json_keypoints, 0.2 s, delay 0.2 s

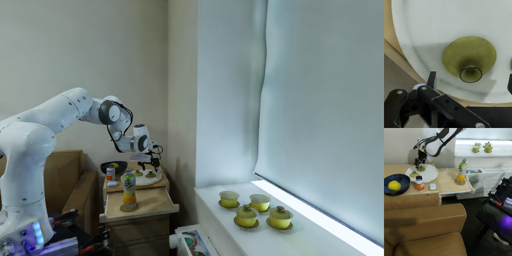R 771 292 80, 33 13 -93, -36 93 0, 85. Camera -204 -847 558, 77 62 -13, 62 -78 -1
{"arm": {"points": [731.8, 277.1, 192.0, 790.2, 243.5, 79.8, 752.8, 341.4, 80.0]}}

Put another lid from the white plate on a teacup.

{"arm": {"points": [731.8, 276.6, 191.0, 790.0, 242.0, 78.9, 753.3, 340.1, 78.5]}}
